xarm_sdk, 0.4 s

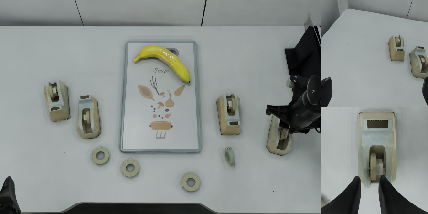R 301 -318 93, 0 1 -100, -27 -96 -1, 19. L 108 343 246, 84 18 -52, 25 -97 7, 100. Camera 5 1 875, 41 1 -91, 1 -100 0
right.set_servo_cartesian([301.1, -317.9, 93.3, -179.5, 0.0, -15.5])
right.set_gripper_position(161)
left.set_servo_cartesian([108.5, 343.5, 246.4, 172.3, -58.6, 20.9])
left.set_gripper_position(850)

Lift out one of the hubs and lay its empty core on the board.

right.set_servo_cartesian([300.8, -321.2, 80.6, -179.8, -0.3, -16.1])
right.set_gripper_position(156)
